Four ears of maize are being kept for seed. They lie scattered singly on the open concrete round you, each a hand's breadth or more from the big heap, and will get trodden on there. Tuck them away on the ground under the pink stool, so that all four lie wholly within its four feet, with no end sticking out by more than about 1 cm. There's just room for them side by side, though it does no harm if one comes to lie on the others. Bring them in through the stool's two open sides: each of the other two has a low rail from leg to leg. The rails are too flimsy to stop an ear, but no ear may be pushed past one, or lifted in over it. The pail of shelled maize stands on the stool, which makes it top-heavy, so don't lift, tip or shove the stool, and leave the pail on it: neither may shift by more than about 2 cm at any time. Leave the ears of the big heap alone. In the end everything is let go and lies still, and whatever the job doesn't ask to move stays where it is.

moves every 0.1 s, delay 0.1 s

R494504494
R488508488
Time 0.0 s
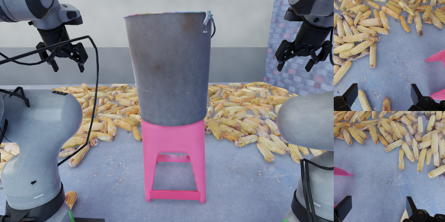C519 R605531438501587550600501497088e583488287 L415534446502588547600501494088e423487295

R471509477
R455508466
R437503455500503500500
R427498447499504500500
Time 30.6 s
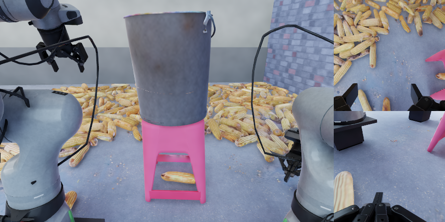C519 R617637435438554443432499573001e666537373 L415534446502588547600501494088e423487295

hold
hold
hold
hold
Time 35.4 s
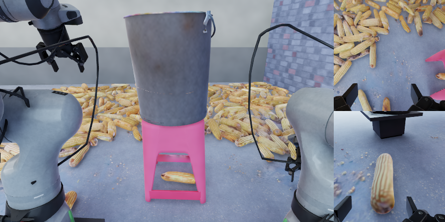C519 R637644432463553424410501545089e660539389 L415534446502588547600501494088e423487295

R495521490
R497515494501499501488
R498511497501499501488
R499508500501499501483
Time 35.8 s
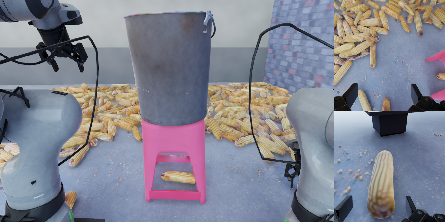C519 R635648429463552423410501544082e660541388 L415534446502588547600501494088e423487295

R499507501501499500492
R499507501501499500486
R499508501501499500493
R499506502501500501460
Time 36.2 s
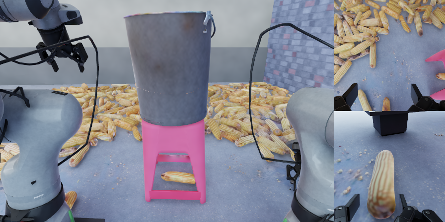C519 R635649429464553423410501543065e660541388 L415534446502588547600501494088e423487295

R498504502501500501460
R498502503501501501460
R500500502500501501460
R501500502500501500460
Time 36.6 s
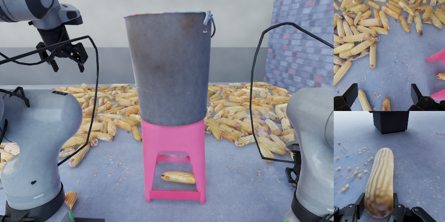C519 R635650429464553423409500542047e660543387 L415534446502588547600501494088e423487295

R501500502500501500460e499497503
R500500502500500500460
hold
hold
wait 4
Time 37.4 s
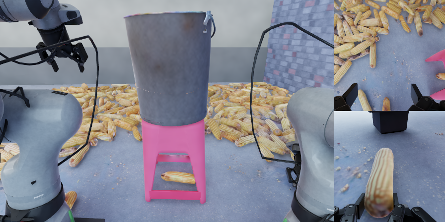C519 R635650429463553424410500543047e660543387 L415534446502588547600501494088e423487295

hold
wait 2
R500491501
R500483501
R493471501500503499490
